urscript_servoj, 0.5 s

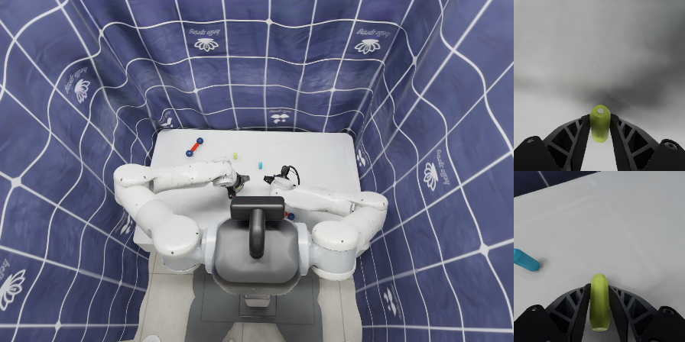R joints -43 -49 3 -113 103 -11 -77, 405 -92 45, 62 -6 -79, -26 -95 -14, 18. L joints 15 -43 19 -109 39 -6 -53, 382 101 39, 24 -14 -96, -11 98 -17, 18. Camera -177 -8 1230, 47 2 -88, 3 -100 0
servoj([-0.7473, -0.8616, 0.0569, -1.9667, 1.7907, -0.1901, -1.3413]) # right
rq_move(197) # right
servoj([0.2536, -0.7469, 0.3334, -1.9006, 0.6823, -0.1091, -0.9254]) # left
rq_move(198) # left

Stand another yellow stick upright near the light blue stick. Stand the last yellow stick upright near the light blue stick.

servoj([-0.7815, -0.9273, 0.4187, -1.7889, 2.4866, -0.1734, -1.3799]) # right
rq_move(242) # right
servoj([0.3424, -0.7829, 0.1279, -1.4393, -0.0416, -0.4138, -0.9889]) # left
rq_move(246) # left
